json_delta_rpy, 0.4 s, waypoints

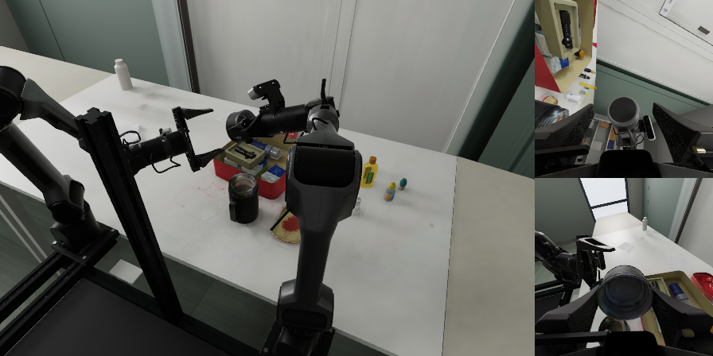R 312 -10 254, 10 89 -45, 97 -19 -16, 77. L 288 71 231, 82 -57 3, 18 32 93, 99. Camera -285 -358 703, 67 32 -67, 43 -90 0

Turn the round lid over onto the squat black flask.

{"right": {"position": {"x": 2.1, "y": 0.9, "z": -1.3}, "rotation": {"roll": 0.1, "pitch": -0.1, "yaw": -0.2}, "grip": 0.36}, "left": {"position": {"x": -8.3, "y": -19.3, "z": 2.5}, "rotation": {"roll": -7.0, "pitch": 1.0, "yaw": -3.4}, "grip": 1.00}}
